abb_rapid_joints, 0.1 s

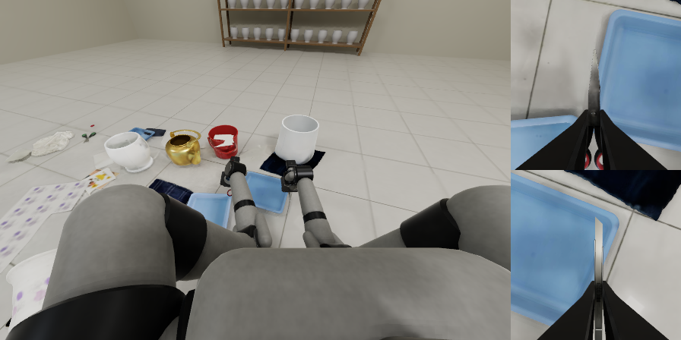R joints 7 -13 -6 -97 -14 67 1, 559 -102 113, 47 1 -88, 4 -100 0, 8. L joints 5 -28 13 -92 -64 54 -42, 588 163 112, 47 -7 -88, -14 -99 1, 12. Torso joints 18. Base. Camera 63 61 749, 69 0 -72, 0 -100 0
T_ROB_R: MoveAbsJ [6.7,-12.9,-5.7,-96.6,-14.2,67.4,0.6], vmax, fine, tool0;
T_ROB_R: g_MoveTo 7.7;
T_ROB_L: MoveAbsJ [4.8,-28.0,12.6,-92.5,-63.8,54.1,-41.5], vmax, fine, tool0;
T_ROB_L: g_MoveTo 12.3;
Set_torso [18.1];
Set_base [0.0,0.0,0.0];

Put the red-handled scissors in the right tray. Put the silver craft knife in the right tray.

T_ROB_R: g_MoveTo 4.0;
T_ROB_L: g_MoveTo 8.6;
Set_base [4.2,-8.8,0.0];
